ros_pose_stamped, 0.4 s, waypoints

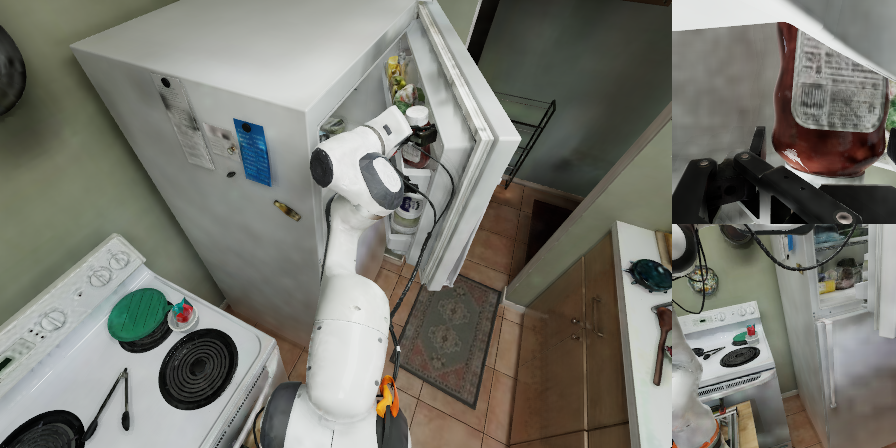R 66 -742 628, -34 -92 -20, 93 -31 -20, 88. Camera -2 -45 1056, 24 -59 -77, -93 -38 1
pose: {position: {x: 0.0662, y: -0.7418, z: 0.6277}, orientation: {x: 0.588, y: 0.505, z: -0.554, w: 0.304}}
gripper: {position: 0.0882}

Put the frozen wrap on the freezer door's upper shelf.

pose: {position: {x: 0.0838, y: -0.5888, z: 0.6208}, orientation: {x: 0.594, y: 0.556, z: -0.550, w: 0.191}}
